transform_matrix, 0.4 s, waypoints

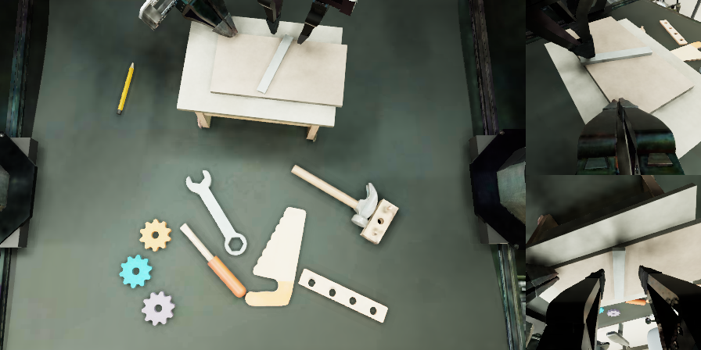R 207 -53 177, -22 10 -97, -44 -90 1, 34. L 226 35 154, -55 -74 -38, -80 59 0, 0. Camera -113 -10 711, 20 -1 -98, -1 -100 1
right matrix: 0.872 -0.437 -0.220 0.207 -0.427 -0.899 0.096 -0.053 -0.240 0.010 -0.971 0.177; gripper: 0.034
left matrix: -0.223 -0.804 -0.551 0.226 -0.306 0.594 -0.744 0.035 0.925 0.003 -0.379 0.154; gripper: 0.000

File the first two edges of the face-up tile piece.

right matrix: 0.871 -0.437 -0.224 0.207 -0.428 -0.899 0.091 -0.050 -0.241 0.016 -0.970 0.159
left matrix: -0.214 -0.807 -0.550 0.223 -0.314 0.590 -0.744 0.035 0.925 0.013 -0.380 0.149
